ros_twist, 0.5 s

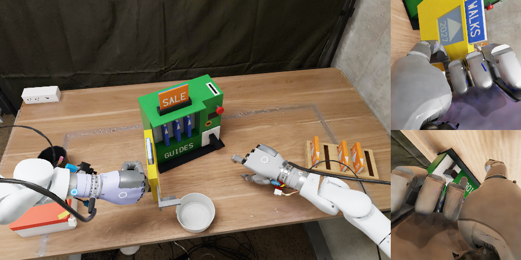R 511 -144 62, 53 15 -83, -74 -39 -55, 40, tips -66 -134 232, -62 -185 232, -30 -142 132, -9 -145 129, 10 -152 121. L 480 176 163, 83 -27 -48, -31 -95 0, 0, tips -46 170 207, -49 177 211, -24 157 120, -4 160 116, 15 165 107. Camera 35 94 876, 62 -11 -77, -18 -98 0

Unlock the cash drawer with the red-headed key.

right_twist: {linear: {x: -0.044, y: -0.110, z: -0.013}, angular: {x: 0.44, y: 0.39, z: -0.38}}
right_gripper: {position: 0.048}
right_thumb: {thumb_x: -0.003, thumb_y: 0.006, thumb_z: 0.001}
right_index: {index_x: -0.003, index_y: -0.006, index_z: 0.001}
right_middle: {middle_x: 0.000, middle_y: 0.000, middle_z: 0.000}
right_ring: {ring_x: 0.000, ring_y: 0.000, ring_z: 0.000}
right_little: {little_x: 0.000, little_y: 0.000, little_z: 0.000}
left_twist: {linear: {x: 0.000, y: 0.000, z: 0.000}, angular: {x: 0.00, y: 0.00, z: 0.00}}
left_gripper: {position: 0.000}
left_thumb: {thumb_x: 0.000, thumb_y: 0.000, thumb_z: 0.000}
left_index: {index_x: 0.000, index_y: 0.000, index_z: 0.000}
left_middle: {middle_x: 0.000, middle_y: 0.000, middle_z: 0.000}
left_ring: {ring_x: 0.000, ring_y: 0.000, ring_z: 0.000}
left_little: {little_x: 0.000, little_y: 0.000, little_z: 0.000}
